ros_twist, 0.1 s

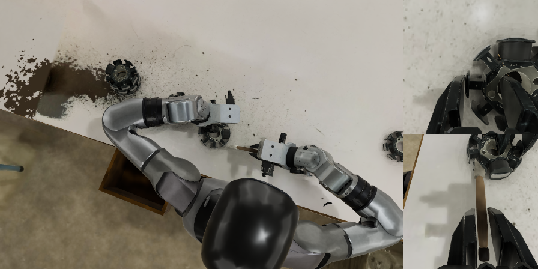R 167 13 53, -12 72 -69, 96 25 9, 12. L 196 135 20, 14 -35 -93, -92 -38 1, 32. Camera 19 85 818, 16 9 -98, 45 -89 -1

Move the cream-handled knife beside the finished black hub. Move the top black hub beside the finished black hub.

right_twist: {linear: {x: 0.101, y: -0.223, z: 0.020}, angular: {x: 0.00, y: 0.16, z: -0.49}}
right_gripper: {position: 0.000}
left_twist: {linear: {x: 0.019, y: -0.062, z: 0.081}, angular: {x: 0.00, y: 0.00, z: -0.34}}
left_gripper: {position: 0.000}
